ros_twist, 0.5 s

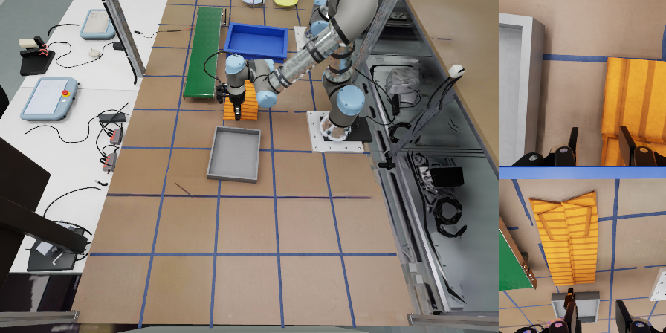R 394 -132 330, 0 62 -79, -100 6 5, 40. L 486 313 46, 0 0 -100, 6 -100 0, 40. Camera 469 1155 1027, -4 -49 -87, -100 1 4

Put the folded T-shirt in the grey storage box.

right_twist: {linear: {x: 0.000, y: 0.000, z: 0.000}, angular: {x: 0.00, y: 0.00, z: 0.00}}
right_gripper: {position: 0.039}
left_twist: {linear: {x: -0.003, y: -0.004, z: -0.001}, angular: {x: 0.00, y: 0.00, z: -0.02}}
left_gripper: {position: 0.040}
